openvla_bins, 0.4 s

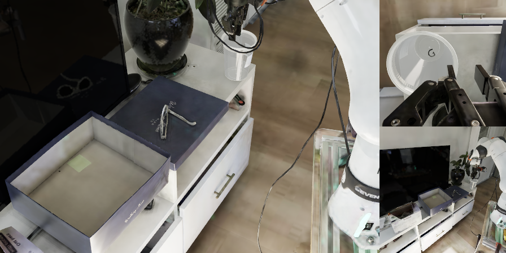R 142 -289 1483, 3 74 67, -52 58 -62, 31. Camera 1490, 0 -73 -68

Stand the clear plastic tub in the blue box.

128 128 128 128 128 128 93
